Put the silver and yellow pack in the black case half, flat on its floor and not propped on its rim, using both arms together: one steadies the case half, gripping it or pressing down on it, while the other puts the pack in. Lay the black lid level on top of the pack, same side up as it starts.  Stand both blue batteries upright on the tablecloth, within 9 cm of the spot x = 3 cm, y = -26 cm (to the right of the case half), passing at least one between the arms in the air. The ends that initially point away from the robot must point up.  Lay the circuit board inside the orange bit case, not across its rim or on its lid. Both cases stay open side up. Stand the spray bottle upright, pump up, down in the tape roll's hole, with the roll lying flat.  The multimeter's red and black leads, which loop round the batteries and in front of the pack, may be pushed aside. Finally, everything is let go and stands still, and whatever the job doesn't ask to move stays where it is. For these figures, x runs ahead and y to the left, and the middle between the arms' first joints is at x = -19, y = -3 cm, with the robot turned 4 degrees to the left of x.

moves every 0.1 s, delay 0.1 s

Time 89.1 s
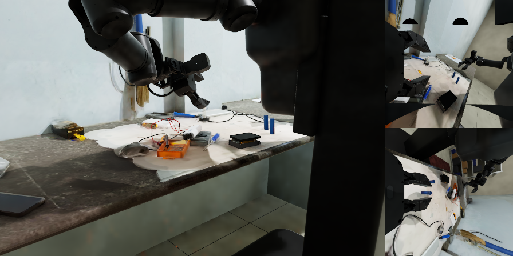C514 R589557587424542451448505585039e678501547 L513539536547534582522585452082e461480412

hold
hold
hold
hold
hold
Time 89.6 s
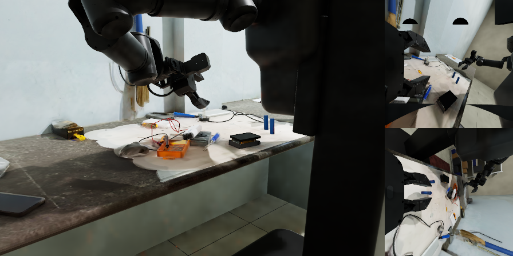C514 R589557587424542451448505585039e679501548 L513539536547534582522585452082e461480412

hold
hold
hold
hold
hold
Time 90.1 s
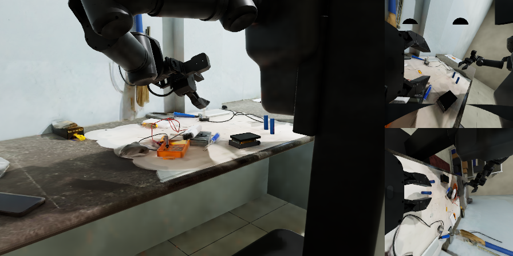C514 R589557587424542451448505585039e679501548 L513539536547534582522585452082e461480412

done
